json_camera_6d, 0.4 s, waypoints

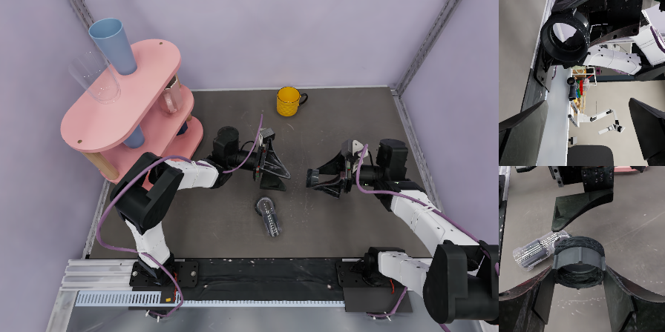R 196 35 766, -96 -9 25, 22 -80 56, 51. L 98 38 749, 98 20 -9, 0 -42 -91, 88. Camera 854, -4 -49 -87
{"right": {"position": [0.196, 0.035, 0.766], "rotation": [-0.152, -0.591, -0.793, 0.221, -0.802, 0.555], "gripper": 0.051}, "left": {"position": [0.098, 0.038, 0.749], "rotation": [0.222, -0.884, 0.412, 0.001, -0.423, -0.906], "gripper": 0.088}}

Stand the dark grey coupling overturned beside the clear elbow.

{"right": {"position": [0.141, 0.025, 0.738], "rotation": [-0.031, -0.501, -0.865, 0.137, -0.859, 0.492], "gripper": 0.011}, "left": {"position": [0.100, 0.023, 0.748], "rotation": [0.119, -0.856, 0.503, -0.029, -0.509, -0.860], "gripper": 0.089}}
